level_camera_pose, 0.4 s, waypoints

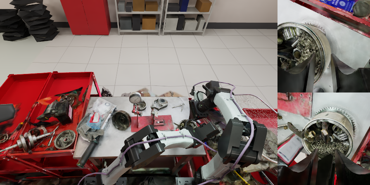R 311 699 408, -30 93 23, 95 26 19, 28. L 327 758 327, 51 72 47, 43 26 -86, 25. Camera 829, 0 76 65, 100 0 0
R578675352470593523595526519028 L582690332551572547543526414025

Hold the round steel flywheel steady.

R577676352469592522594527520028 L581690332551572547543526414026
